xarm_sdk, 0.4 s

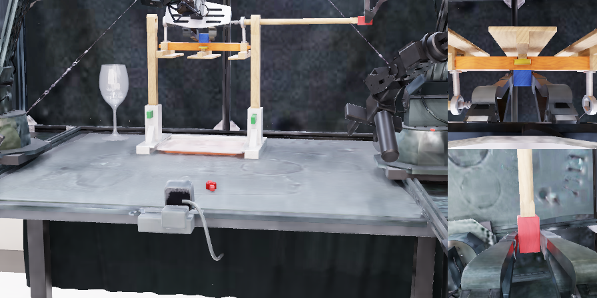R 199 -354 331, 1 33 -94, 100 -8 -1, 19. L 214 32 283, 90 -2 -44, 2 100 0, 24. Camera -1398 -212 321, 97 12 -19, 12 -99 1
right.set_servo_cartesian([198.8, -354.0, 331.0, -179.2, -19.3, 85.1])
right.set_gripper_position(312)
left.set_servo_cartesian([213.8, 31.9, 283.2, 179.9, 64.0, 178.7])
left.set_gripper_position(388)

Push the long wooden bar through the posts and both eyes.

right.set_servo_cartesian([199.0, -354.9, 332.2, -179.6, -19.7, 86.0])
right.set_gripper_position(0)
left.set_servo_cartesian([214.8, 31.4, 284.2, 179.9, 63.9, 178.1])
left.set_gripper_position(0)
